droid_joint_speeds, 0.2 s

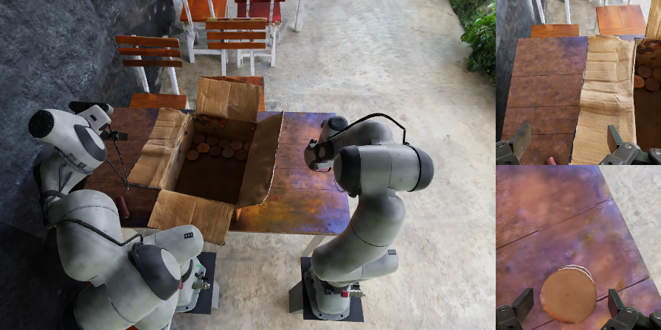R joints 8 13 -9 -142 -10 166 33, 536 -299 72, 21 -9 -97, -40 -92 0, 84. L joints 22 -41 16 -148 -9 132 42, 379 526 389, 49 -1 -87, -2 -100 0, 87. Camera -188 20 1242, 49 2 -87, 5 -100 0

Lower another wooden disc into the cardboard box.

[0.02, -0.01, -0.02, -0.01, 0.01, 0.00, -0.01, 0.04, 0.00, 0.00, 0.00, 0.00, 0.00, 0.00, 0.00, 0.01]
